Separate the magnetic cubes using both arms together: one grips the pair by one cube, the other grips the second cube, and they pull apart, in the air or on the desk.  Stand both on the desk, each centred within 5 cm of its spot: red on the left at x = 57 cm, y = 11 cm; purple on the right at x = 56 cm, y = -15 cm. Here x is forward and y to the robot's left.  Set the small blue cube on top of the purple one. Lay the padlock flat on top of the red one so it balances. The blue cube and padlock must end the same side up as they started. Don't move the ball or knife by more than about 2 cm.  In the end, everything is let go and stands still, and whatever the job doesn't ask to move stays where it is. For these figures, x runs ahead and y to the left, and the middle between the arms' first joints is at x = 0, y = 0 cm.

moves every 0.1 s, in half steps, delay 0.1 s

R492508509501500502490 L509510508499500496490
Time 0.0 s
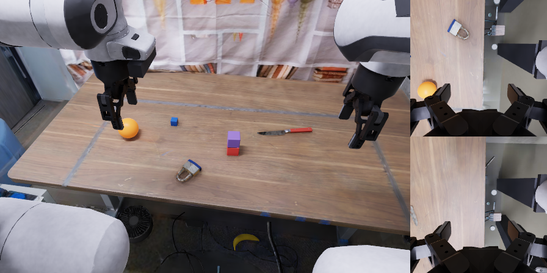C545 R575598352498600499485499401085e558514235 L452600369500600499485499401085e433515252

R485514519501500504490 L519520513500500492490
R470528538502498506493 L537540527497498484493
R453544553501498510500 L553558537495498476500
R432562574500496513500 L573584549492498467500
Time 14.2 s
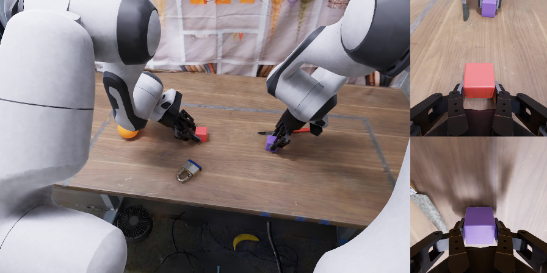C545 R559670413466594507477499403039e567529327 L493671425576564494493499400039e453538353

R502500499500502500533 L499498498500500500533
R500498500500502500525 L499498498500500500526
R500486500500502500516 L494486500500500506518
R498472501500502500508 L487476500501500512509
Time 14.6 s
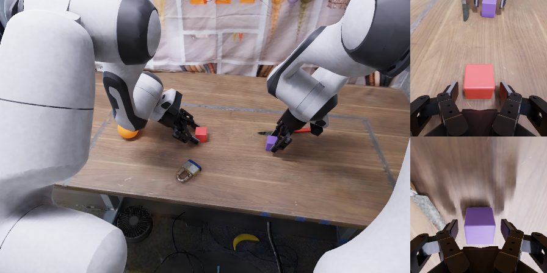C545 R559670413466594507477499403068e567529327 L493671425576564494493499400067e453538353

R499444498 L474450504502498527500
R501418496 L462428507503494539500
R511398480497500497500 L450416515501490552500
R520388463496498493500 L445414518501486560500
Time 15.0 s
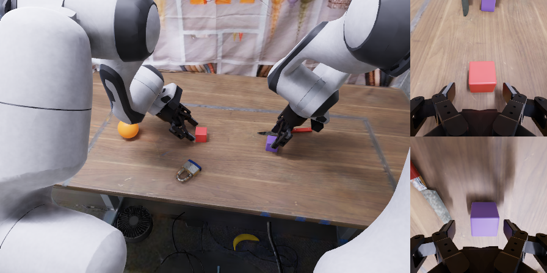C545 R560665415466594509477501403072e567527325 L489666427568573493491500400072e454535350

R541396436492498488500 L435432534499478567500
R558408412491498484500 L428452546501472573500
R575414388490498480500 L427472555500470571500
R587416372489498476500 L429482563499470569500
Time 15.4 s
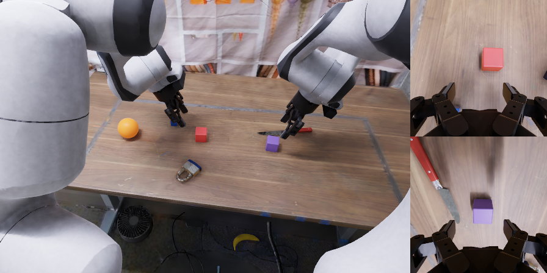C545 R567652412471595509479503402072e567520315 L479657434540592496498497400072e458528342

R595412362488496474500 L439488562501472560500
R596408357488496474500 L446494564503476553500
R588410361491498476500 L460500556504480541500
R584414367491498478500 L470502546503484532500
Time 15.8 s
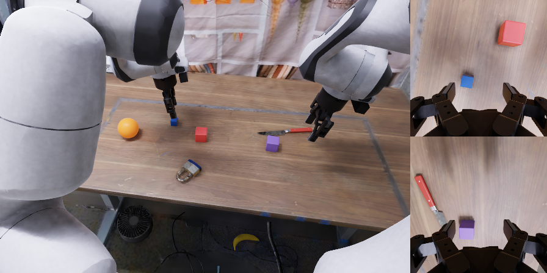C545 R583641398484599505482502402072e568512301 L470654441512599498509497400072e464530341

R573426379492498481500 L482502530502488522500
R563436388493500483500 L491500519502490514500
R551448404494500485500 L497496511502492508500
R541456413494500487500 L500494506501492504500
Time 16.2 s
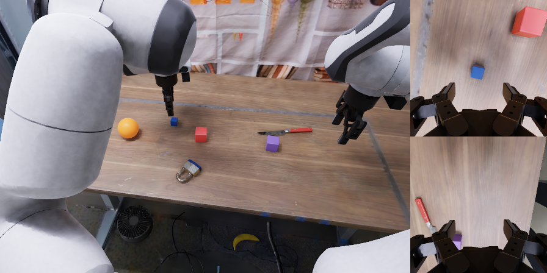C545 R596630385494600502485501401072e568508286 L467655445502600499512499401072e468533343

R529466427495502489500 L501492504501494504500
R521474437495502491500 L501492504501494504500
R511482451496502495500 L503492503501494504500
R503488460495502497500 L503492503501494504500
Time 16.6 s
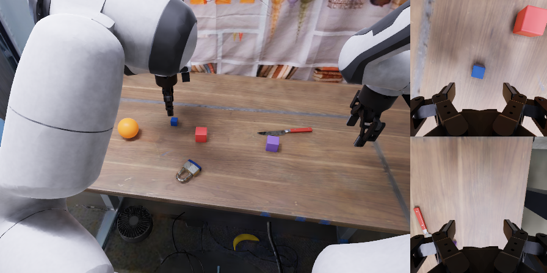C545 R601626378499600502486502401072e568507278 L466655445501600499512499401072e468533343

R500494465495504497500 L503492503501494504500
R499496467495504497500 L503492503501494502500
R499496469495504497500 L503492503501494502500
R499496469495504497500 L503494503
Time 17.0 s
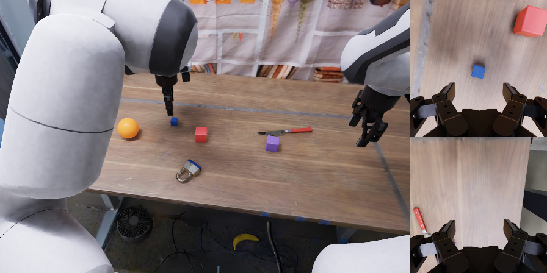C545 R601625377499600502486502401072e568506277 L466655445501600499513499401072e468533343

R499496469495504497500 L503496503
R499496469 L502498501
R499494469
R500494471
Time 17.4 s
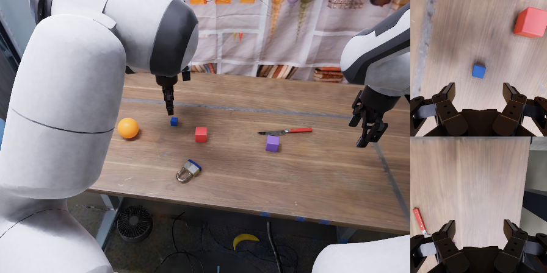C545 R601625377499600501486501401072e568506277 L466655445501600499514499401072e469533343

R499494475
R498494478
R498496480
R498496480
